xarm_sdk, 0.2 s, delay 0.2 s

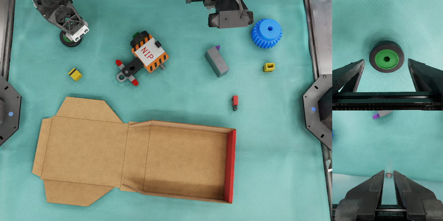R 243 -120 146, 7 1 -100, -8 100 0, 12. L 230 253 51, 1 -2 -100, -70 -72 0, 65. Camera -160 13 786, 22 -2 -98, -1 -100 2
right.set_servo_cartesian([242.5, -120.2, 145.5, 179.7, 3.8, -175.1])
right.set_gripper_position(150)
left.set_servo_cartesian([229.6, 253.4, 51.0, 179.8, -1.4, -44.3])
left.set_gripper_position(841)

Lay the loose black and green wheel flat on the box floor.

right.set_servo_cartesian([225.1, -67.1, 146.3, 179.0, 5.3, -173.5])
right.set_gripper_position(0)
left.set_servo_cartesian([225.0, 256.7, 38.7, 179.7, -0.5, -44.4])
left.set_gripper_position(850)
